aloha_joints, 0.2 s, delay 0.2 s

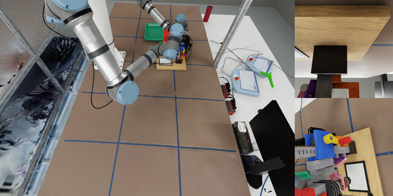R joints 53 -57 94 -54 136 84, 550 -127 270, 6 55 -83, -12 -82 -56, 40. L joints -47 -151 -37 -27 -231 -26, 685 32 109, 2 -94 -34, 100 2 1, 37. Camera 410 -1103 1005, -3 57 -82, 100 6 1
[-0.824, -2.640, -0.654, -0.472, -4.024, -0.449, 0.43, 0.918, -0.995, 1.637, -0.947, 2.382, 1.463, 0.45]

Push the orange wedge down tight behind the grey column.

[-0.814, -2.674, -0.600, -0.485, -4.032, -0.441, 0.43, 0.918, -0.995, 1.637, -0.947, 2.382, 1.463, 0.46]
